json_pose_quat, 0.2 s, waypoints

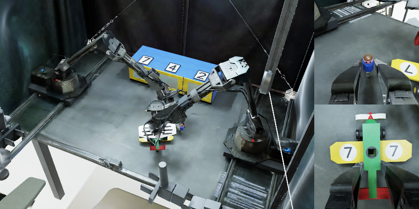R -140 -100 38, 37 21 -90, 48 -88 0, 28. L -36 -174 45, -64 -72 -27, -75 66 1, 18. Camera -963 -468 1076, 67 30 -68, 41 -91 0
{"right": {"position": [-0.140, -0.100, 0.038], "rotation": [0.055, -0.946, -0.240, -0.212], "gripper": 0.028}, "left": {"position": [-0.036, -0.174, 0.045], "rotation": [0.554, 0.332, -0.723, 0.245], "gripper": 0.018}}

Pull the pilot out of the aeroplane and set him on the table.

{"right": {"position": [-0.140, -0.102, 0.038], "rotation": [0.052, -0.945, -0.245, -0.210], "gripper": 0.000}, "left": {"position": [-0.031, -0.177, 0.035], "rotation": [0.554, 0.331, -0.722, 0.250], "gripper": 0.000}}
